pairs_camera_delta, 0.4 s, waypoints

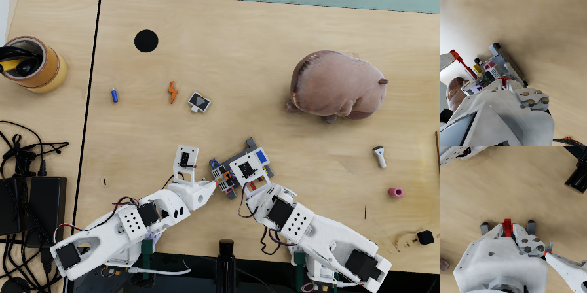R 71 106 599, -6 6 100, -89 45 -8, 9. L -27 74 621, 59 -22 77, -81 -13 58, 0. Camera 669, 0 -12 -99

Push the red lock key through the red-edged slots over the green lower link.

R: position x=-7 y=-11 z=+2 rotation rx=-0.5 ry=-0.3 rz=+0.1 grip=-7 | L: position x=-1 y=+0 z=+0 rotation rx=+0.1 ry=+0.3 rz=+0.0
